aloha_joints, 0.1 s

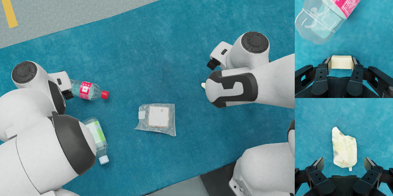R joints -19 -10 14 -172 11 162 -86, 310 -287 74, 0 1 -100, 45 -89 -1, 85. L joints 3 21 0 -138 0 160 49, 491 278 22, 0 0 -100, -100 1 0, 40. Camera 60 100 1191, 27 -10 -96, -39 -92 -1
[0.049, 0.374, 0.005, -2.411, -0.007, 2.785, 0.858, 0.47, -0.325, -0.168, 0.250, -2.998, 0.188, 2.829, -1.509, 1.00]

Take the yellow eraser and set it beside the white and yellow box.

[0.050, 0.381, 0.006, -2.407, -0.006, 2.788, 0.859, 0.00, -0.371, -0.080, 0.264, -3.002, 0.103, 2.923, -1.470, 1.00]
